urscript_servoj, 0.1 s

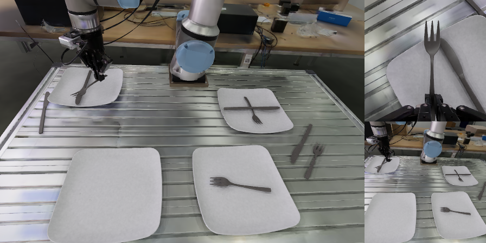R joints -3 -98 142 -134 -89 -242, 122 -327 72, 0 0 -100, -49 -87 0, 9. Camera 748 -104 483, -70 10 -71, 6 100 7
servoj([-0.0438, -1.7101, 2.4846, -2.3460, -1.5520, -4.2275])
rq_move(228)

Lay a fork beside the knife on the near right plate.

servoj([-0.1949, -1.6539, 2.4760, -2.3947, -1.5496, -4.7828])
rq_move(255)
